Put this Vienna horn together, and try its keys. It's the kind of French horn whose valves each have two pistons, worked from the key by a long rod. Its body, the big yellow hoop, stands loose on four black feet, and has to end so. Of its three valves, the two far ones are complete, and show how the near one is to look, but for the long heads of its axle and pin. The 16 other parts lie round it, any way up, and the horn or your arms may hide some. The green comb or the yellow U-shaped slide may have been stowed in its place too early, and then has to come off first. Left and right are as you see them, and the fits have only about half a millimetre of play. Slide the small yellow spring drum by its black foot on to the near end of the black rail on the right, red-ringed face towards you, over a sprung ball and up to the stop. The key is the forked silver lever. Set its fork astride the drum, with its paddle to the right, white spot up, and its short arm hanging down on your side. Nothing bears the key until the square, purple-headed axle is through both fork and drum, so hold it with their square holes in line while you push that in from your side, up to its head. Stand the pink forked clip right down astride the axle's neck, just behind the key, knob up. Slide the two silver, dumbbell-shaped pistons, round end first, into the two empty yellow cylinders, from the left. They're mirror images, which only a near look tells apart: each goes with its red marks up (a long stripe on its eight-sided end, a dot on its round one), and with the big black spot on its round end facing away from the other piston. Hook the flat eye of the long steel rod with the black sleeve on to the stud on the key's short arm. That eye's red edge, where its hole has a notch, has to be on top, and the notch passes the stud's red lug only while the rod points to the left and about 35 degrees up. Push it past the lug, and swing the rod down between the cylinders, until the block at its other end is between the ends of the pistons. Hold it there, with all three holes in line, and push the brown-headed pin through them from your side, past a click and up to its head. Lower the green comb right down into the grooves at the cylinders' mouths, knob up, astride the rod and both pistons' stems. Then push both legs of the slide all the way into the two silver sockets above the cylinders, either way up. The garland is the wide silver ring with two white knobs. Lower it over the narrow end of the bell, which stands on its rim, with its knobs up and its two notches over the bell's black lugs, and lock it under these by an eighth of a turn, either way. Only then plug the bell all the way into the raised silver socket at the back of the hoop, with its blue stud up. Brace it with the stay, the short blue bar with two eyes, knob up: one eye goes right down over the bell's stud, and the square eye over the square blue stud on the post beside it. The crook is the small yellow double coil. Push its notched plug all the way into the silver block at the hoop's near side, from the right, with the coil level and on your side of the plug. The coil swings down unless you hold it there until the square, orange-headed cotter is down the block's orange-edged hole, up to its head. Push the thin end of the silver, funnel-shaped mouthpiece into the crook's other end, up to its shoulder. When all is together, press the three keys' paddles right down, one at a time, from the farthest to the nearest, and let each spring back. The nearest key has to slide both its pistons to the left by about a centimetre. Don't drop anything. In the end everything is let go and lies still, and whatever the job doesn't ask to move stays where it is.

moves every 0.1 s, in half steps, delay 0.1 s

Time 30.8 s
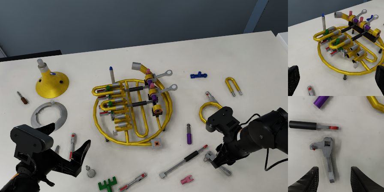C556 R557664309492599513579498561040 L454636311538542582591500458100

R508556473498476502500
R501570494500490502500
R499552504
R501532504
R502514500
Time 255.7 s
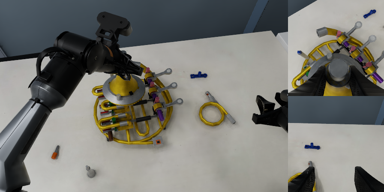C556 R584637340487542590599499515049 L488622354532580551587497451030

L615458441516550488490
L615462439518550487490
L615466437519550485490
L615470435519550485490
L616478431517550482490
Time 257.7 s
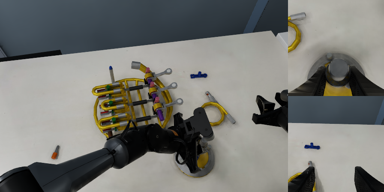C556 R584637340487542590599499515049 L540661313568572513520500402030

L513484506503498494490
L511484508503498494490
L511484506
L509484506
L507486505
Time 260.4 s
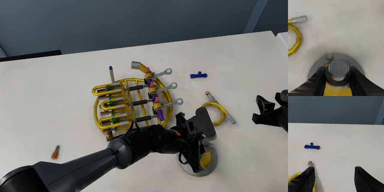C556 R584637340487542590599499515049 L542661314569571515521500402030

hold
L498502500
L498504500
L498504500500500502517
L498504500500500502517
L500504500500500500515
L497508495
L495512491
L495512491
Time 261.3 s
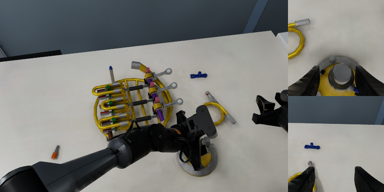C556 R584637340487542590599499515049 L543660315569570516521501402046

L495512493
L491502493
L485490494
L475472492
L465458492
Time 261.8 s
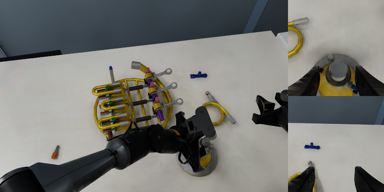C556 R584637340487542590599499515049 L542659314569571515521501402046

L470470495
L482488501
L490504500
L492508499
L494508501
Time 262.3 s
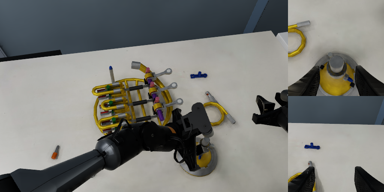C556 R584637340487542590599499515049 L539654313570570515520501402046

L494508501
L494506501
L496504499
hold
hold
hold
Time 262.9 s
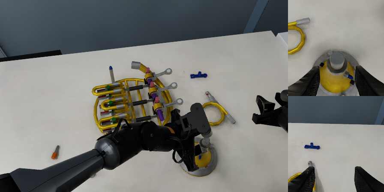C556 R584637340487542590599499515049 L538654313569571515520500402046

hold
R493480495508498489510 L480490509500494498500
R485460492518498478510 L461480518501488496500
R466460485518490462506 L424462533501478492500
R449466478518482450500 L398446543502472488500
R440488472511476445500 L378440544504464485500
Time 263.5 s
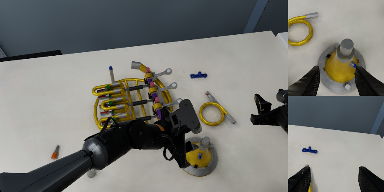C556 R581632339490537592597485517060 L530652316568570519527500404046

R438506468505472444500 L369438538507462483500
R441522464498468445500 L362444525509460483500
R443530461495466444500 L357448520511460483500
R446534459495464444500 L354456512513456484500
R450538458495462441500 L354462503513454484500
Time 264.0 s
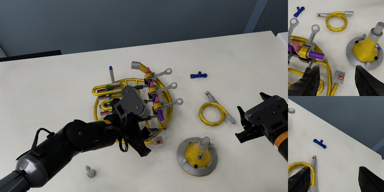C556 R568634333483541590579452537060 L501641321567562541552499415046

R458540457495460439500 L354470491515452484500
R462540456498460437500 L351476481514450486500
R467542454498456437500 L355488469516448488500
R469544453496456437500 L358496464516448488500
R473546453498452433500 L377506460516452490500
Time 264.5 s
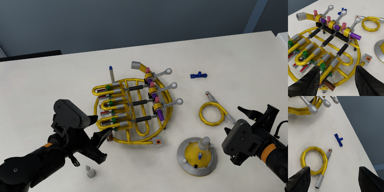C556 R558641324477552582538427557060 L470636317554551567578500438046

R477548452498452433500 L395510461515456492500
R485546455501450429500 L437506476511472496500
R489544456503448428500 L469500491507486497500
R494540459506448426500 L490496502502494498500
R498536461509448427500 L495494503
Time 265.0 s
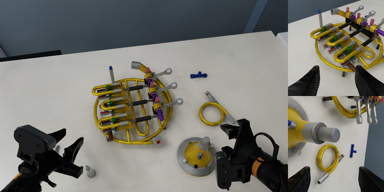C556 R553649315475563574479422560060 L455638311539544581590500457046

R503530468514448425500 L497496504
R502524472518448426500 L497496504
R501516478521448428500 L497496504
R501510482525448429500 L500496502
R496502487529450430500
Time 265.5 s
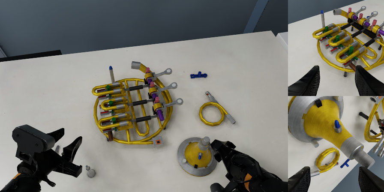C556 R551654308481567572425443534060 L454638311538544582591500458046

R493496493535450431500 L502496500
R482490497538452437500
R473486502541452444500
R465488507538458453500
R460492510534462461500
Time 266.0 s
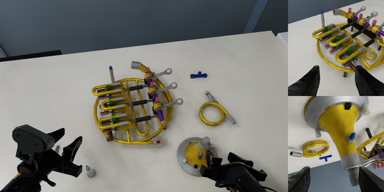C556 R548655306484559579402479496060 L454638311538543582591499458046

R460508522525472471500
R462520535520480479500
R472518526510486489500
R482512513505490497500
R493504505502494500500
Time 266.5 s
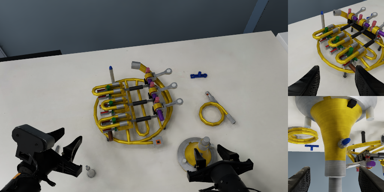C556 R542657310483551584402499480060 L454637311538543582591500458046

hold
hold
hold
hold
hold
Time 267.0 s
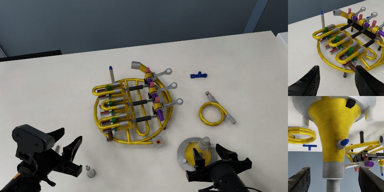C556 R541658310482550584402499479060 L454637311538543582591500458046

hold
hold
hold
R501504508
R499506516
R500506514
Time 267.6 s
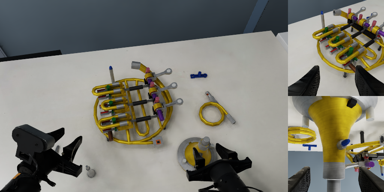C556 R541658311482550585402500479060 L454637311538543582591500458046

R498506514
R496506514
R496508514502500500500
R496506510
R496506510500500500485
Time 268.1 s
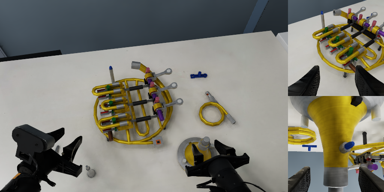C556 R541660314482550585402500479060 L454637311538543582591500458046

R496506512500500500485
R497504508500500500492
R495500503
hold
hold
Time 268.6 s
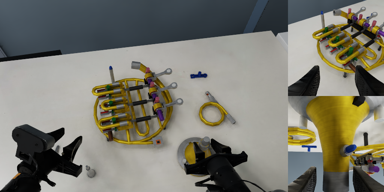C556 R541661316482550585402500479045 L454637311538543582591500458046

R498498502500500500482
R498498502500500500482
R498500500500500500491
hold
hold
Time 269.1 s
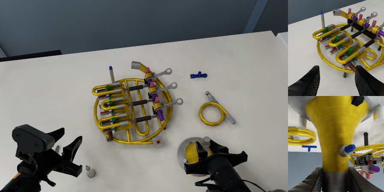C556 R541661316482550585402500479031 L454637311538543582591500458046

hold
R498500500500500500469
hold
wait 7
R500478500
R498456500
